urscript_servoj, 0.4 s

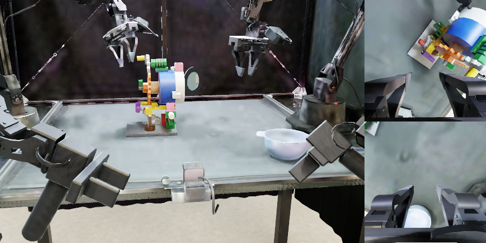R joints -3 -22 30 2 77 -123, 7 -212 199, -2 9 -100, 51 -86 -8, 37. L joints 36 -1 7 -22 85 -2, 141 149 212, -30 -22 -93, -72 -59 37, 44. Camera -1022 106 369, 95 -11 -30, -12 -99 0
servoj([-0.0485, -0.3922, 0.5225, 0.0278, 1.3432, -2.1498]) # right
rq_move(99) # right
servoj([0.6354, -0.0193, 0.1157, -0.3819, 1.4864, -0.0299]) # left
rq_move(70) # left

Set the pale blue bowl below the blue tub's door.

servoj([0.1372, -0.4835, 0.7091, 0.0318, 1.2241, -2.0201]) # right
rq_move(97) # right
servoj([0.6795, 0.0879, 0.0492, -0.4246, 1.5425, -0.1459]) # left
rq_move(69) # left
